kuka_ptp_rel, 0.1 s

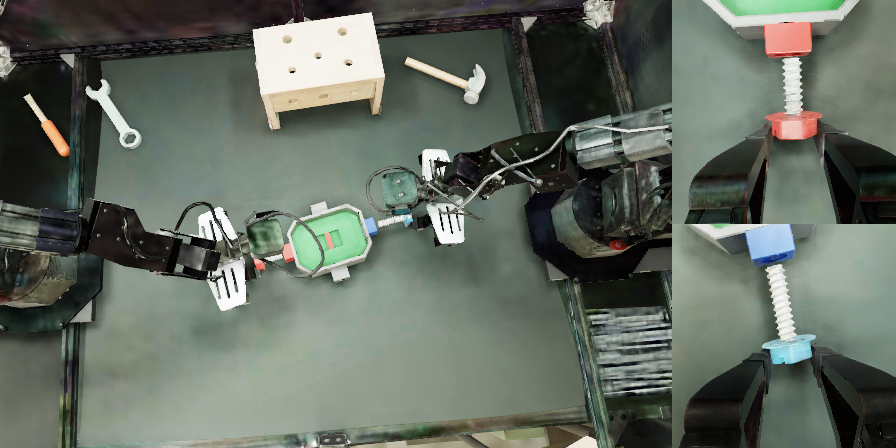R joints -11 -8 55 13 20 -24, 37 -167 34, -1 39 -92, 100 4 1, 25. L joints -8 4 42 16 24 -33, -22 108 31, 7 -36 -93, -98 -20 0, 27. Camera -172 -24 810, 26 -2 -97, -9 -100 -1

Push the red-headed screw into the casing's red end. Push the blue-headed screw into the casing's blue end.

R: PTP_REL {A1 0.11, A2 0.07, A3 -0.18, A4 -0.17, A5 0.06, A6 0.28}
R: GRIP(13.6)
L: PTP_REL {A1 0.17, A2 0.30, A3 -0.31, A4 -0.10, A5 -0.01, A6 0.26}
L: GRIP(13.8)
